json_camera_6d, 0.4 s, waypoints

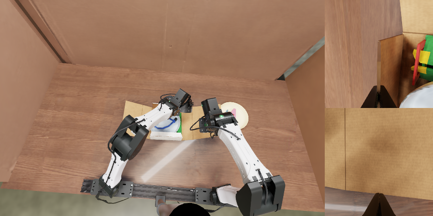R 227 88 815, 15 15 98, 99 -6 -14, 0. L 71 -20 955, 13 -12 98, -4 99 13, 3. Camera 932, 2 -44 -90
{"right": {"position": [0.227, 0.088, 0.815], "rotation": [-0.035, -0.987, 0.156, 0.988, -0.057, -0.141], "gripper": 0.000}, "left": {"position": [0.071, -0.020, 0.955], "rotation": [0.991, 0.058, -0.119, -0.043, 0.991, 0.130], "gripper": 0.003}}

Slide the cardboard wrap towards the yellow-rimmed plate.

{"right": {"position": [0.292, 0.054, 0.816], "rotation": [-0.020, -0.955, 0.295, 0.966, -0.094, -0.241], "gripper": 0.000}, "left": {"position": [0.068, -0.008, 0.953], "rotation": [0.991, 0.083, -0.105, -0.048, 0.952, 0.303], "gripper": 0.000}}
